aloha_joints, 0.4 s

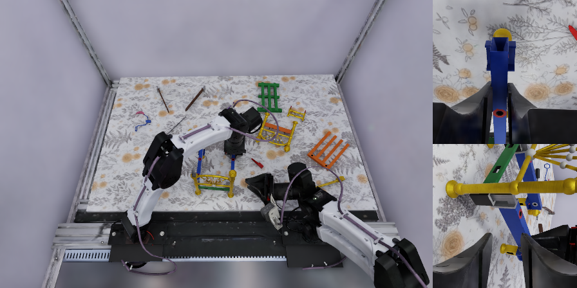R joints 30 40 8 0 -51 -97, 148 -92 104, 7 94 -33, 34 29 89, 29. L joints -52 126 111 -65 -11 -46, 282 -40 80, 25 -2 -97, -9 -100 0, 13. Camera -180 10 949, 51 2 -86, 0 -100 -2
[-0.916, 2.201, 1.939, -1.139, -0.186, -0.808, 0.15, 0.518, 0.698, 0.139, -0.006, -0.896, -1.694, 0.34]

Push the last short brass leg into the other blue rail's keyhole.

[-0.916, 2.199, 1.924, -1.123, -0.186, -0.809, 0.00, 0.518, 0.698, 0.139, -0.006, -0.896, -1.694, 0.34]
